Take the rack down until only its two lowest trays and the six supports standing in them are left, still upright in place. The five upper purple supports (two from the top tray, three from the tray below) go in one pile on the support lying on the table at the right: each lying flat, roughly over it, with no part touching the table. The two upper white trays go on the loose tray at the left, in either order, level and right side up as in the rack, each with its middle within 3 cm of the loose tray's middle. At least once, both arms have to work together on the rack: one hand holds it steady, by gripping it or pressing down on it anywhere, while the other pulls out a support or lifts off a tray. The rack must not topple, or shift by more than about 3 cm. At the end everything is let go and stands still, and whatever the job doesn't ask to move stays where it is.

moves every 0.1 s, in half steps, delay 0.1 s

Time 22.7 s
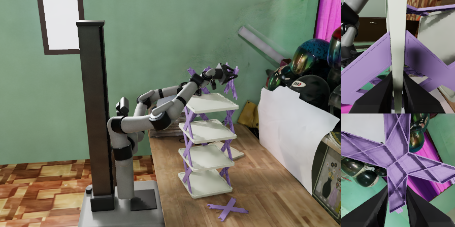C520 R589595674592509539473441576031e489630596 L544637703530518406495598517015e457661756

hold
hold
hold
hold
hold
hold
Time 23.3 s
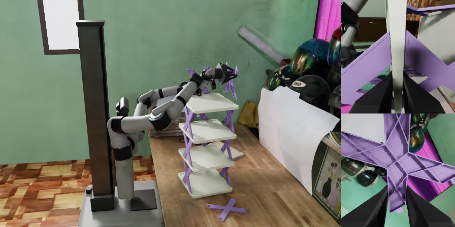C520 R589595674592510539474441577031e488630595 L544637703530518406495598517015e457661756

R498498471
R494498443500502502490
R494494396501508504490
R496492370501510506490
R493494358499510506490
R491494359501510506490
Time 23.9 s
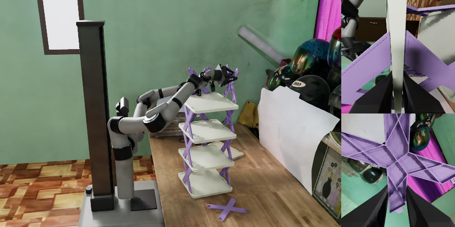C520 R586595657592513536478442579031e482629585 L544637703530518406495598517015e457661756

R489496359501510506490
R489496359501508508490
R489500359503510508490
R489502357505514509490
R490538365508518517490
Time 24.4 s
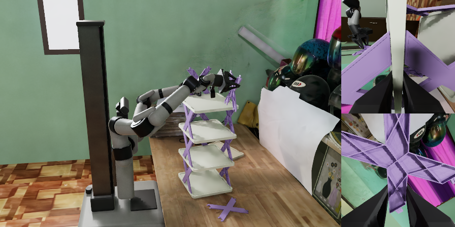C520 R583596624594521528489442581031e470629573 L544637703530518406495598517015e457661756

R493564374511522524490
R497602403514528532490
R504632430517532539490
R503642464519530539490
R501638478521530537490
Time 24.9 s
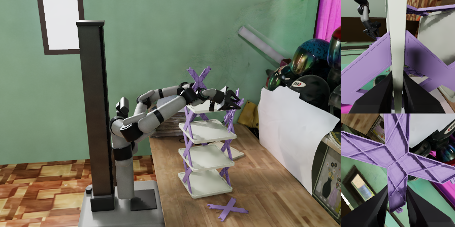C520 R582618601590542512521434572031e461632567 L544637703530518406495598517015e457661756

R500638484521532537490
R500640484519532537490
R499642490519530537490
R499644492521530537490
R497644495521530537490
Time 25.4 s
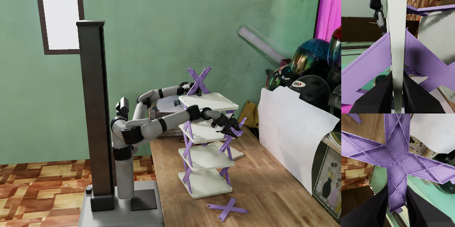C520 R582654597573568500560437549031e462635565 L544637703530518406495598517015e457661756

R494648501519530539490
R492648501519530539490
R492648503521530539490
R492648499521530539490
R490648499519532539490
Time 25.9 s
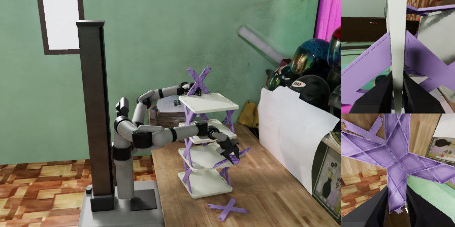C520 R581690598546589499587455520031e473642567 L544637703530518406495598517015e457661756

R486648500519532539490
R485648506519530539490
R485640504519528539490
R485630506517528537490
R491596507513522526490
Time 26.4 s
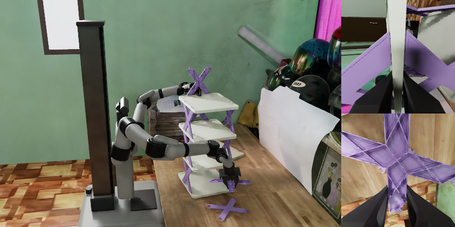C520 R577727598515599507599486491031e486654570 L544637703530518406495598517015e457661756

R493574507511516520490
R495536503507510511490
R498510498501506504490
hold
hold
